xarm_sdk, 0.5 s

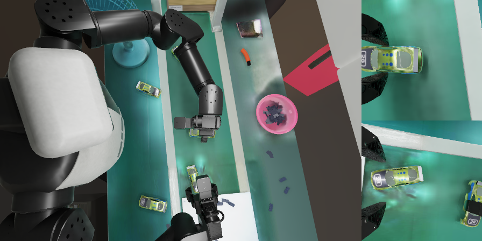R 363 -214 75, -3 32 -95, 99 13 1, 74. L 403 31 40, 5 0 -100, 11 99 0, 51. Camera 284 -103 948, 1 21 -98, 100 -5 0
right.set_servo_cartesian([363.5, -213.8, 75.4, 179.4, -19.0, 97.8])
right.set_gripper_position(685)
left.set_servo_cartesian([402.8, 31.1, 39.7, 179.8, 2.7, 173.8])
left.set_gripper_position(469)

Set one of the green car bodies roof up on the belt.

right.set_servo_cartesian([362.4, -204.0, 62.0, 179.9, -16.3, 103.4])
right.set_gripper_position(684)
left.set_servo_cartesian([410.0, 13.9, 37.4, 180.0, 2.7, 165.3])
left.set_gripper_position(84)
